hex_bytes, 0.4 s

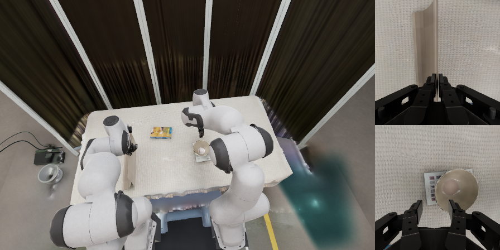R 55 1107 656, 2 98 -17, 11 -17 -98, 42. L -364 1048 492, -3 100 -1, 99 3 11, 4. Camera 1256, -2 84 54, 100 3 0

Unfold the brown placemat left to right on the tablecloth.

8008008008008008008187FB9C792AC1E80F80CFE8
